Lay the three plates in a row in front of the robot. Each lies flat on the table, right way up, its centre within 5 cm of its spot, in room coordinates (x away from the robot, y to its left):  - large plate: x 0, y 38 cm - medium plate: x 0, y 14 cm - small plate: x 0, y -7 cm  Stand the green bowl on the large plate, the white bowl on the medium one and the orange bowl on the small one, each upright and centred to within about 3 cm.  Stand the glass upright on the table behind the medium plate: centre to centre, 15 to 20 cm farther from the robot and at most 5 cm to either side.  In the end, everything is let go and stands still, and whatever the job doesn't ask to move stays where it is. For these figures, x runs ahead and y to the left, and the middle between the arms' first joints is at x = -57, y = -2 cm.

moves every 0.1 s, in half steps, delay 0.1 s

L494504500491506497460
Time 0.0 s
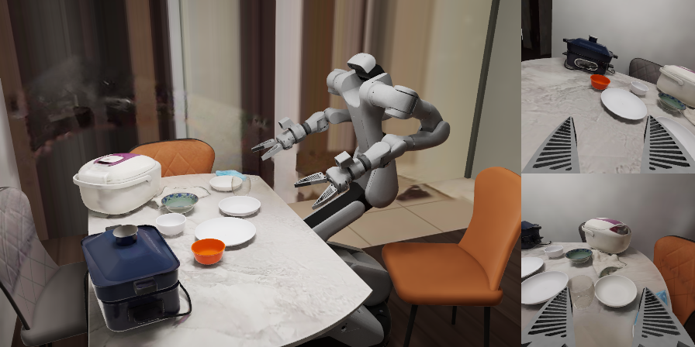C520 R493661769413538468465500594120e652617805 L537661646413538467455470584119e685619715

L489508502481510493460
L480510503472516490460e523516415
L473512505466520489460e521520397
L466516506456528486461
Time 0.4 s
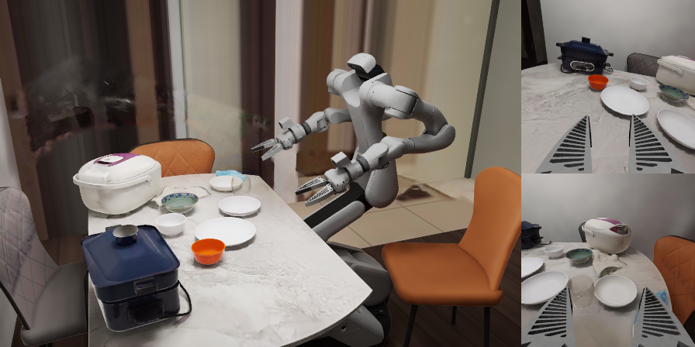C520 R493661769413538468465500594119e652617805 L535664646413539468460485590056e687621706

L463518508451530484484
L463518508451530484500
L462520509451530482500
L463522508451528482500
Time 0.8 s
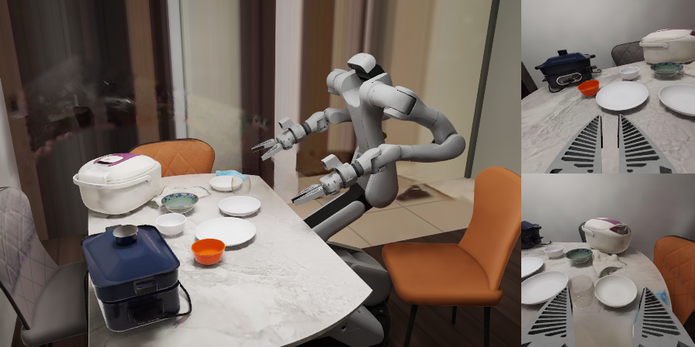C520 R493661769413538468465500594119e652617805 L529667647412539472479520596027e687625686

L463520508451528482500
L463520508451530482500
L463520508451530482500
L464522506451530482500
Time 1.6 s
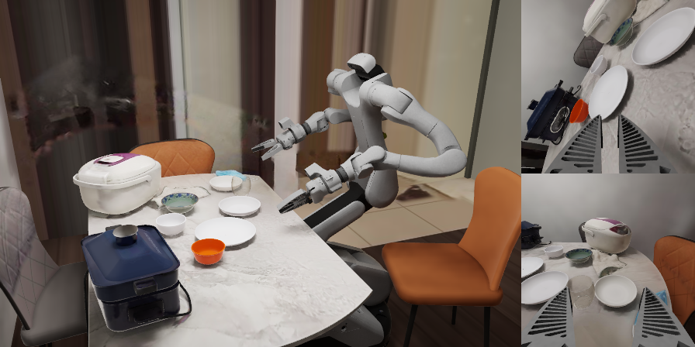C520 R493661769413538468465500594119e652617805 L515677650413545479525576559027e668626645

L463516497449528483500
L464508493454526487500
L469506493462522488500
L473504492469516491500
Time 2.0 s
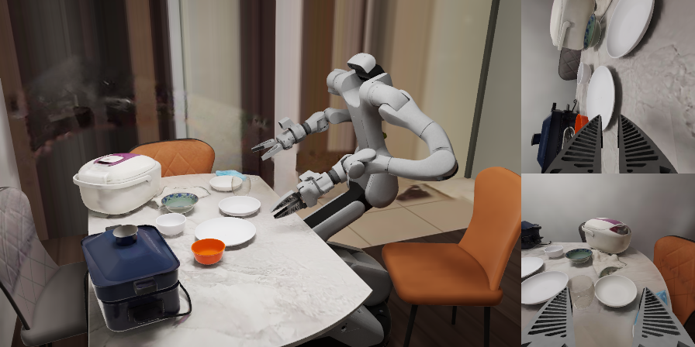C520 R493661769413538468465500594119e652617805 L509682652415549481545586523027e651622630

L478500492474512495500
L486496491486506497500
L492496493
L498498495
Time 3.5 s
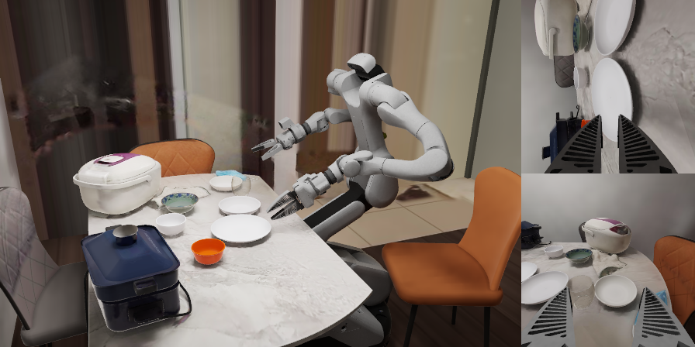C520 R493661769413538468465500594119e652617805 L508681650415549479548587511027e646618625

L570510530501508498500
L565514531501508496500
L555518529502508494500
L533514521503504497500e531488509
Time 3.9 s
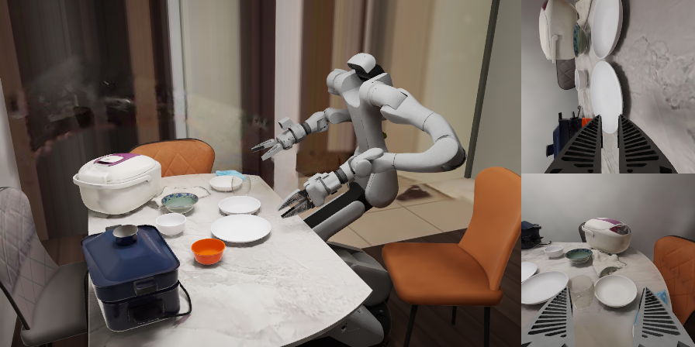C520 R493661769413538468465500594119e652617805 L518681652414548482547588509027e653609625

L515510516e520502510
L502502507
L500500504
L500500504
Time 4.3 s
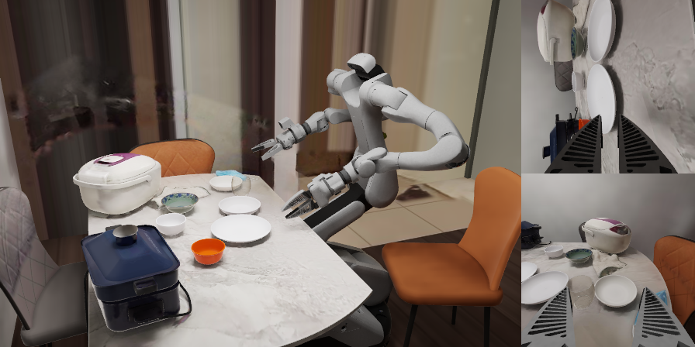C520 R493661769413538468465500594119e652617805 L521682654415549483548587510027e656608626

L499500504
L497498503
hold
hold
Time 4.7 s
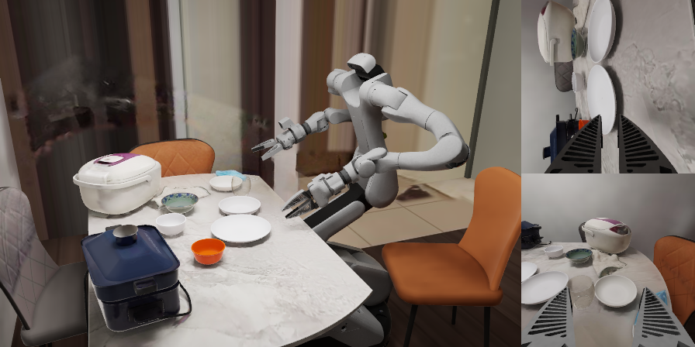C520 R493661769413538468465500594119e652617805 L521682655414549484548587509027e655609626

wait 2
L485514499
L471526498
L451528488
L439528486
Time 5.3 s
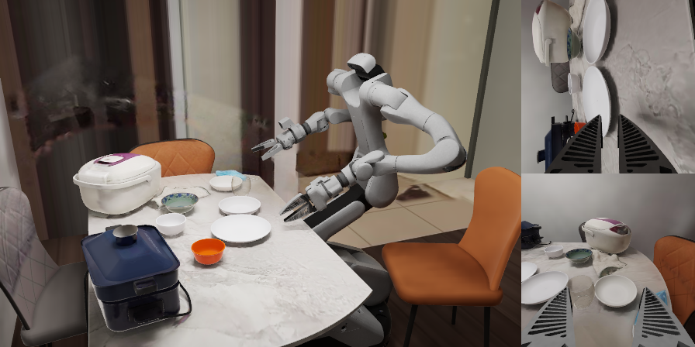C520 R493661769413538468465500594119e652617805 L519687655415551484550586510027e653612626

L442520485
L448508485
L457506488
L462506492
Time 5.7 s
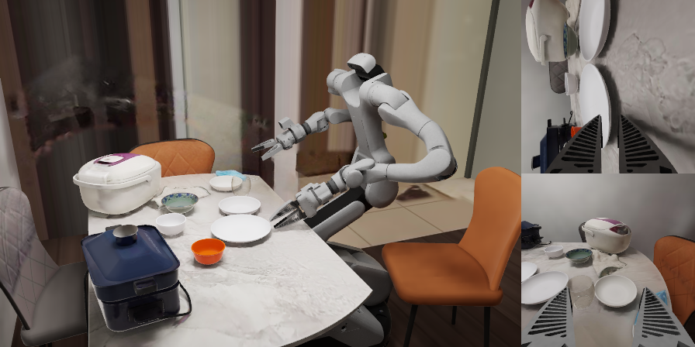C520 R493661769413538468465500594119e652617805 L509692653415550484549587510027e648621628

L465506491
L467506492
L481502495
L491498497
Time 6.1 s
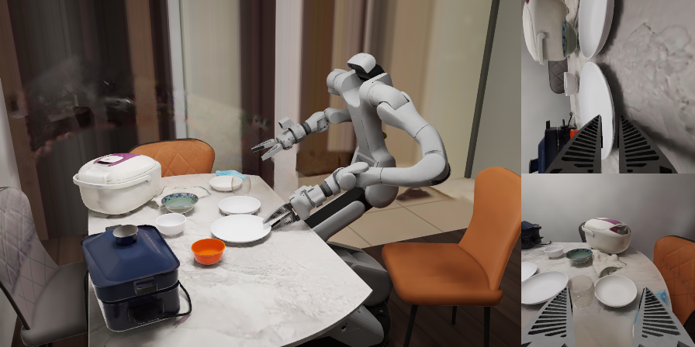C520 R493661769413538468465500594119e652617805 L503694652415549484549587510027e645624628

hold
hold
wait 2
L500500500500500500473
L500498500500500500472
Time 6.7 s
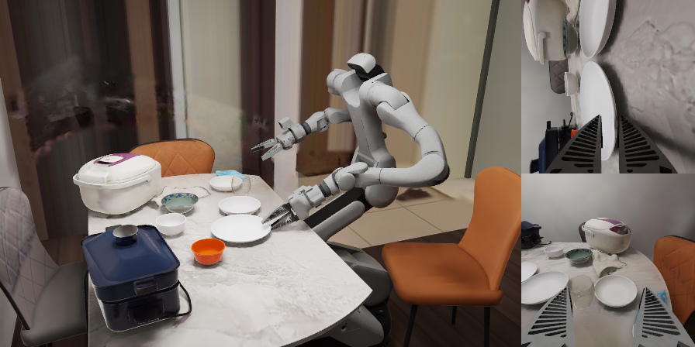C520 R493661769413538468465500594119e652617805 L503694652415549484548587509019e644625628

L500498500500500500490
L498496499
L503482493
L505468487
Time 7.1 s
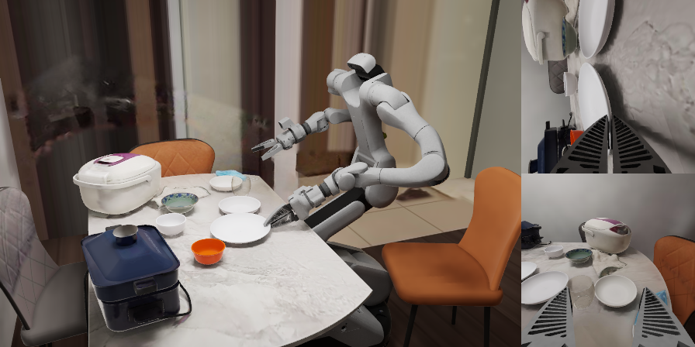C520 R493661769413538468465500594119e652617805 L503694652415550484549587510004e644624628

L510456480
L516450474
L519444473
L522448476
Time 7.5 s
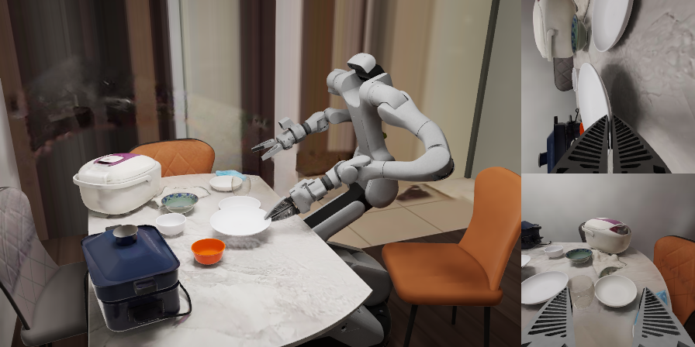C520 R493661769413538468465500594119e652617805 L504682646414549483548587510004e647615625

L519464484
L517480496
L512494502
L505500504e512502507
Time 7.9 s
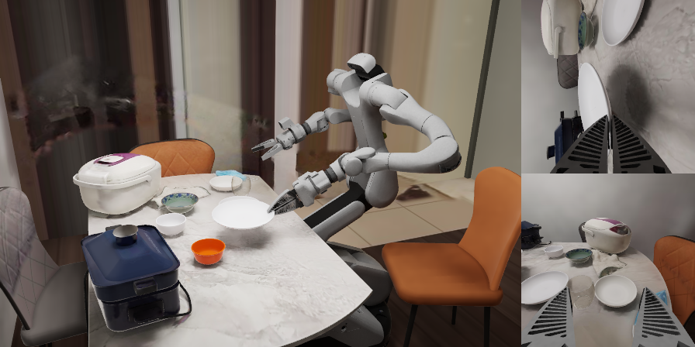C520 R493661769413538468465500594119e652617805 L507676642414549483548587509004e651608623

L502502505e509508505
L499496502
L498496499
L498496499
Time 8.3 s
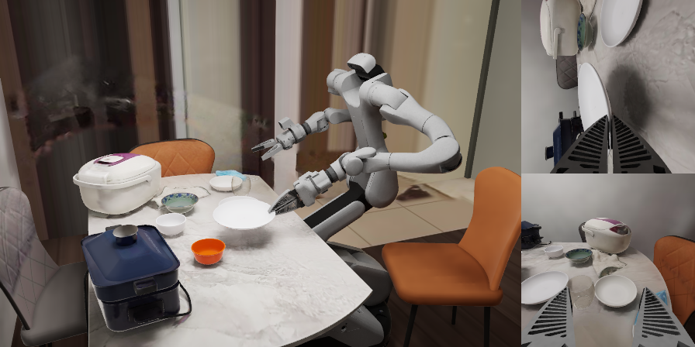C520 R493661769413538468465500594119e652617805 L507676643415550484549587510004e652608624

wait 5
L507500481498494499497
L517500461498488499497
L534506427498478499497
L544510403496470499497
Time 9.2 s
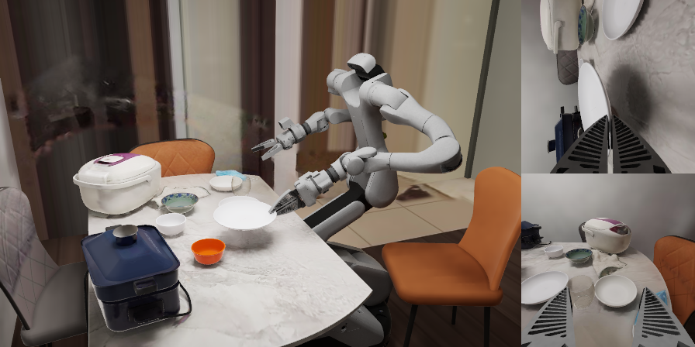C520 R493661769413538468465500594119e652617805 L509675638415549479548587511004e653608624

L553520387496464500497
L554526384496464500497
L547546402496470499497
L538560420496474499497
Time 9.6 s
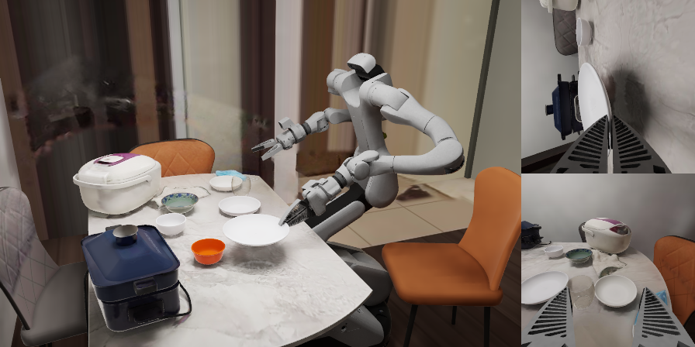C520 R493661769413538468465500594119e652617805 L517679617422548459544588518004e656612627

L521570450498484499497
L507566469499492502497
L502554488
L501542496
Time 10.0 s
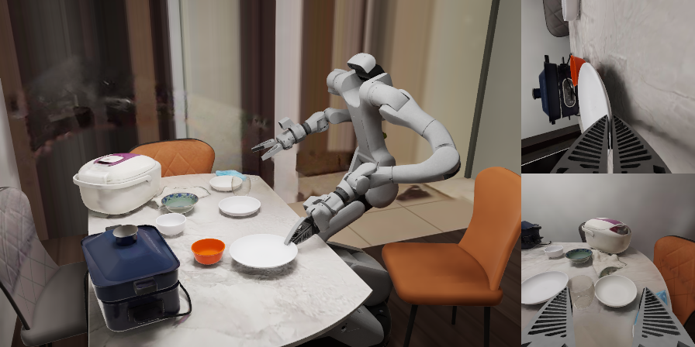C520 R493661769413538468465500594119e652617805 L521692608427547452543588521004e656619630

L500520500
L500508500
hold
L502504501
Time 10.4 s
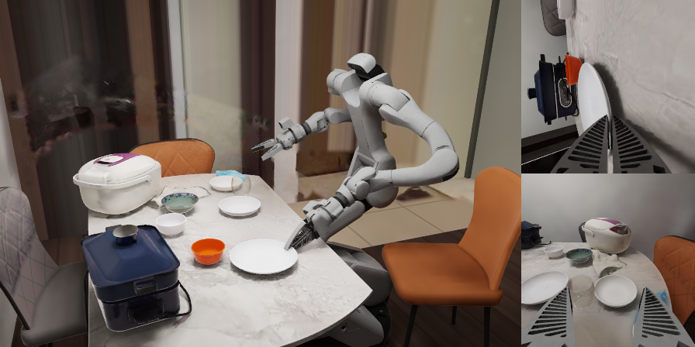C520 R493661769413538468465500594119e652617805 L521695608427547451542588522004e656621631

L502504501
L502504501
L502504501
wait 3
L500502500500500500516
L502500501500500500516
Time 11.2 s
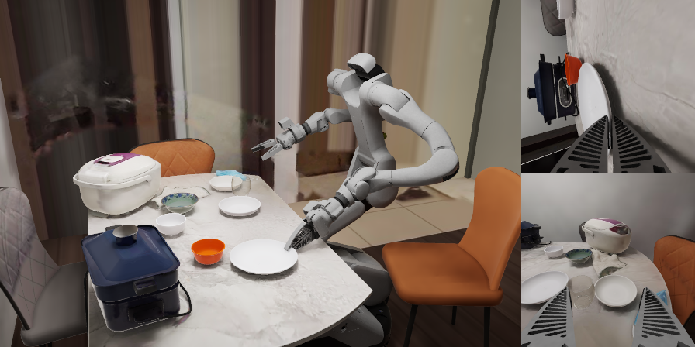C520 R493661769413538468465500594119e652617805 L521696608427547451542588522004e656621632

L514496509500500500513
L527490519
L539486521
L545486523
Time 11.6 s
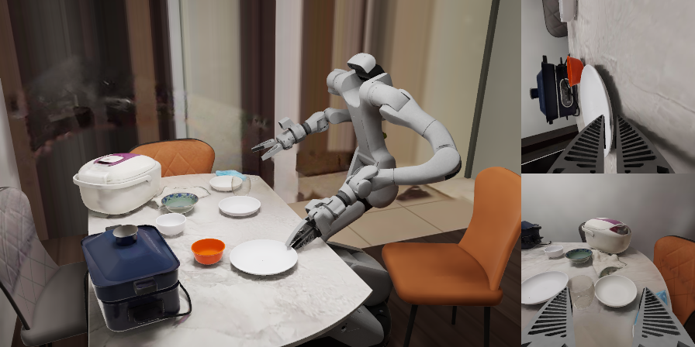C520 R493661769413538468465500594119e652617805 L524694611426547452542588522017e658619632

L553472535
L561456544
L543454561506506496500
L523462575511510493500
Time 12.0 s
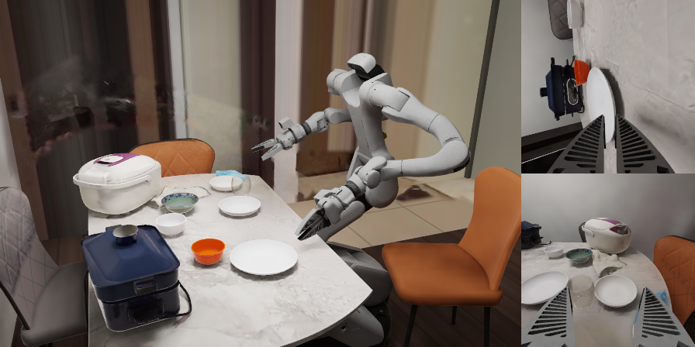C520 R493661769413538468465500594119e652617805 L532685618425546452541588521017e664613633

L493466598518518492500
L474464610522522491500
L462474627524526492500
L458478631526528493500
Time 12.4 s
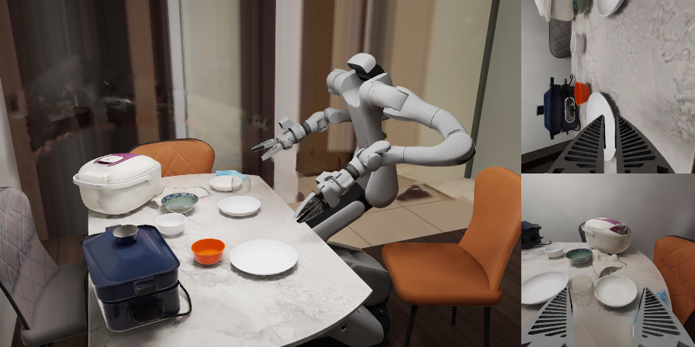C520 R493661769413538468465500594119e652617805 L530678640423557471550582528017e663606630

L451480631525528495500
L449484631525528495500
L448488628524528494500
L445486625523528496500
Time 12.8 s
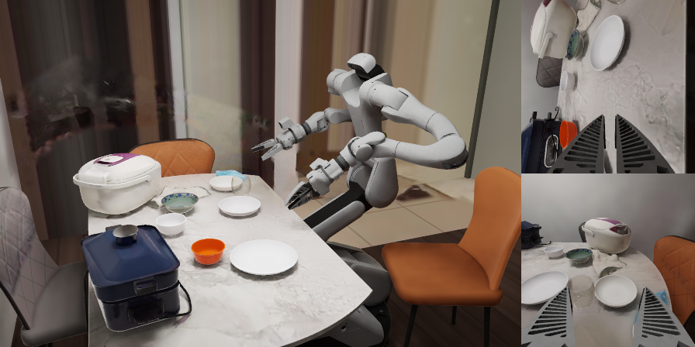C520 R493661769413538468465500594119e652617805 L523677664424564494560574532017e656609626

L443486620522528498500e433550490
L440488614522526499500e433558496
L444490605522524499500
L445490595520522499500
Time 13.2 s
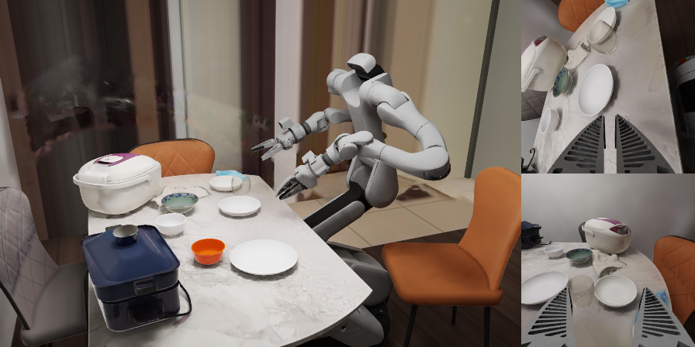C520 R493661769413538468465500594119e652617805 L515678690428567520569565531017e643618624

L460492568513514499500
L468490546510510502500
L484494520504504501500
L497502507
